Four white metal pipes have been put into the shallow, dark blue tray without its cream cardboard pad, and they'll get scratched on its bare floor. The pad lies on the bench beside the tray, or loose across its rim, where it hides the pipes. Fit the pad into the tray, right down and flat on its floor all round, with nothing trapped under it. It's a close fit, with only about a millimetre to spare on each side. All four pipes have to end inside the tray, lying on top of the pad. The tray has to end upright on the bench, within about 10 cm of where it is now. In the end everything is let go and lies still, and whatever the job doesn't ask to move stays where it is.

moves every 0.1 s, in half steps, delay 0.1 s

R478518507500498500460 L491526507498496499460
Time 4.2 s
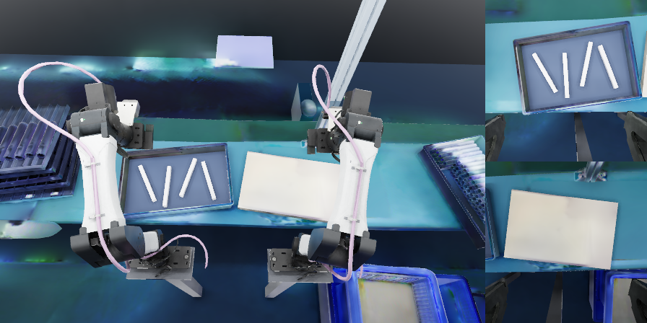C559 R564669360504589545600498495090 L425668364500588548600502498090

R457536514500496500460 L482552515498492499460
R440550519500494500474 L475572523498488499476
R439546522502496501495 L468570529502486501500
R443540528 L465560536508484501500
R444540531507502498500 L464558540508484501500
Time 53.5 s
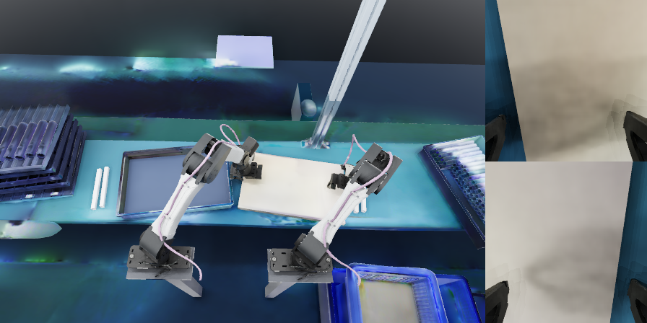C559 R609779375480596518596523483088 L513781391527596508595475484089

R495508496
hold
hold
hold
hold
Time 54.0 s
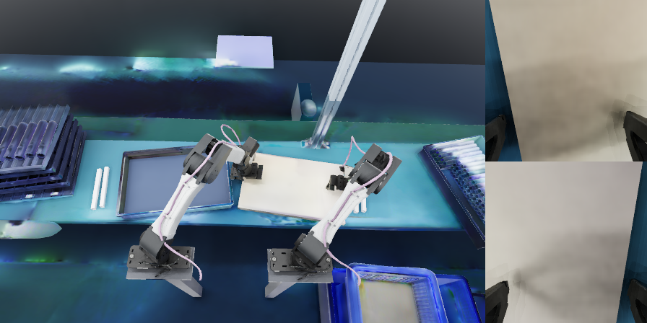C559 R609781375479596518596524483088 L514782391527596508595475484089

hold
R485500501499500504500 L516496497499502497500
R470502502499500508500 L531494496500502494500
R460502498498498512500 L540490495502504490500
R458500499499498515500 L540486495500504487500
R452496497499498521500 L545480499501506481500
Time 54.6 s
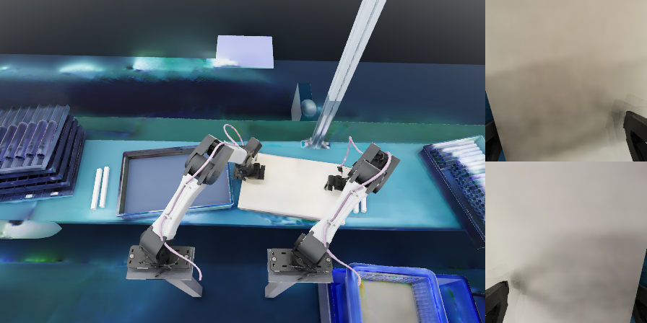C559 R607781375478596517595525483088 L516781390527596508595475482089

R436494494498498529500 L558472498501508473500
R439494493499498532500 L558472498500508470500
R439492493499498532500 L556472499501508468500
R439492493499498532500 L556472499501508468500
R439492493499498532500 L556472499500508470500
R443460498503498533500 L559428500505506474500
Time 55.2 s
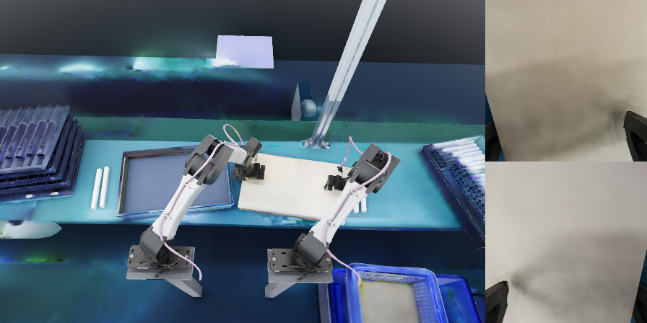C559 R607781375478596517595525483089 L516781390528596508595474482089

R444426501505498534500 L563384504508506477500
R446398502506498536500 L561346503508508477500
R451402506507498532500 L565350509511508474500
R457414512511498528500 L571370515515508471500
R457406514513498528500 L567368508512508473500
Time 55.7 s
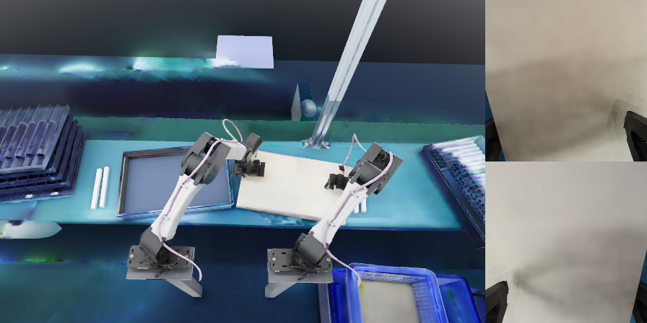C559 R606775373474595516594529482089 L516772390527596508595475483089

R450392507512498532500 L559358496509508476500
R450398507510498531500 L558370493506508477500
R454382511512498530500 L561346497511508476500
R455406513511498528500 L563376497509508476500
R454424509509498527500 L561400497509508476500
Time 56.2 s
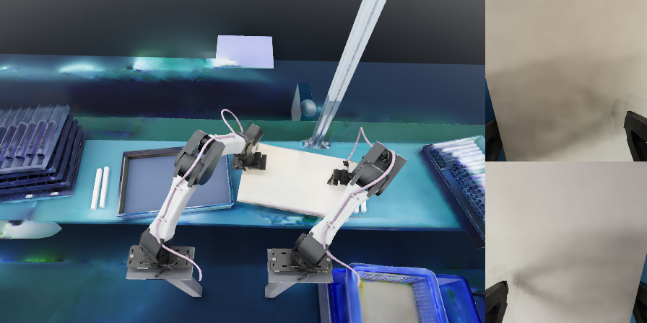C559 R606765374470594518593533483089 L516757391527596510595475482090

R456438510510498525500 L563420497509508476500
R456446510508498524500 L564430500509508476500
R458446510510498525500 L566428501509508476500
R457446512511498523500 L565428502510508474500
R459446513511498523500 L567428503510508474500
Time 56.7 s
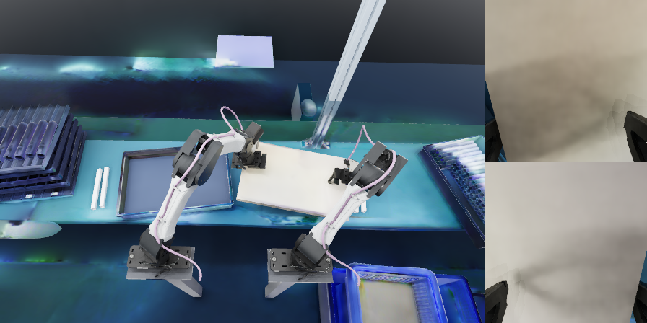C559 R605764373469593518592534483089 L515756390526596509595476483090

R459448513509498522500 L567428503510508474500
R459448513509498522500 L566428505510508474500
R439444516510498521500 L544430503510506474500
R417444519510496519500 L521430501510506474500
R396442522510494519500 L498432499511504474500
R387440529511492517500 L488432509512502473500
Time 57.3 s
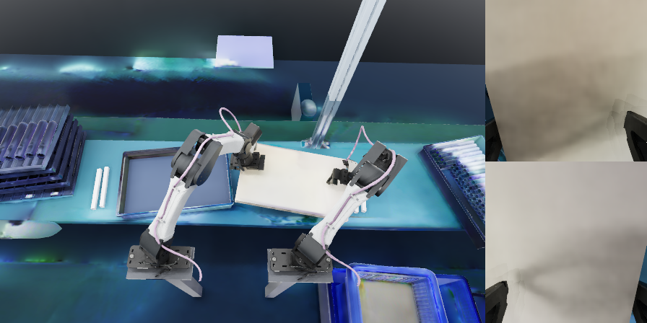C559 R602763372468593517592535483089 L512757388525597507596477484090

R391442535512492515500 L491432518515502469500
R397446533512496515500 L496432522518504468500
R399448531510496514500 L498434518518506468500
R400450529510496512500 L498434516518508468500
R400450529510496512500 L496436516518508468500
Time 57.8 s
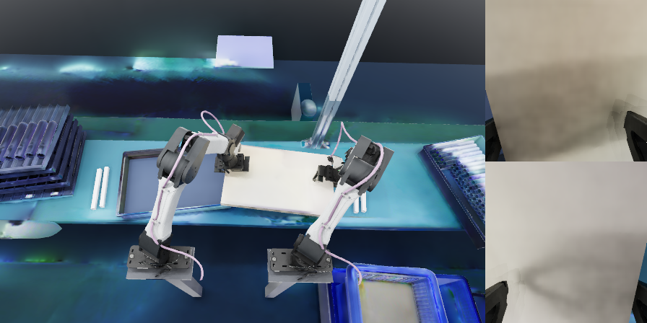C559 R586760375468594515593534489089 L495757386523597508597478490090

R401450528510496512500 L496438516518508468500
R402450528511496510500 L496440516516508468500
R402450528511496510500 L496442516515508469500
R401454528509496510500 L491446514514508469500
R398458529509496510500 L488448510514508467500
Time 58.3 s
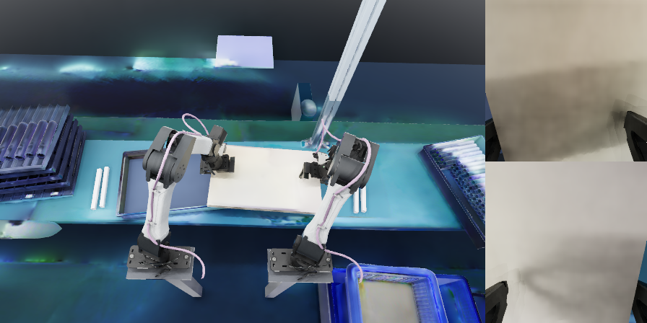C559 R573758378469594515594533492089 L482757385522597510597479493090

R396462528509494510500 L484450509514508467500
R396462528509494510500 L483452506514508467500
R397460531510496508500 L484452509514508467500
R398460533512496509500 L484454509514508467500
R398458533512496509500 L481454510514508469500
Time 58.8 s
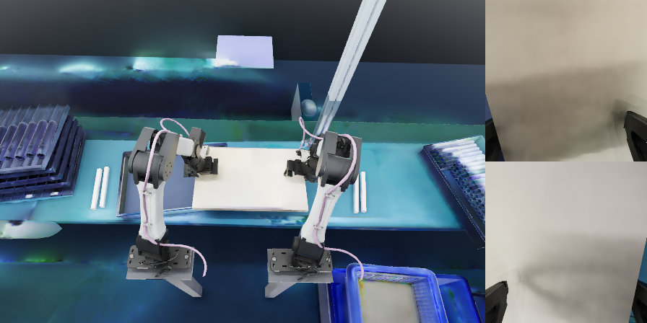C559 R555757380469594513595531497089 L464757382523597510597477498090

R398460535514494509500 L480456508514508469500
R395458536514494509500 L479458505514508469500
R395458538514494509500 L478460501512508468500
R393456537514494509500 L477462498511508470500
R393454542516494510500 L477464498511508470500
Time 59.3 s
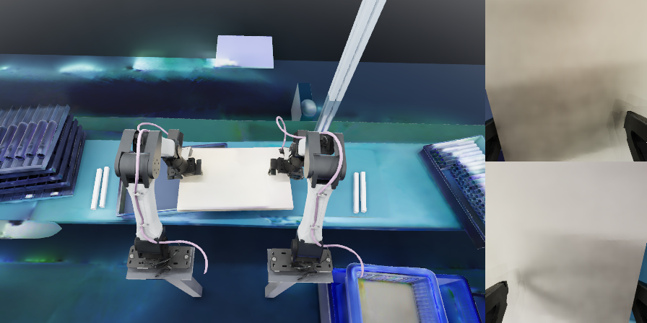C559 R539757382470595510595530501089 L448758381524596512597475503090

R391454548517496511500 L479466494511508470500
R391454554519496511500 L477468492508508471500
R389454560519494511500 L479470488507508470500
R388458561519494513500 L478474485506508472500
R386462556519494513500 L478476484504508472500
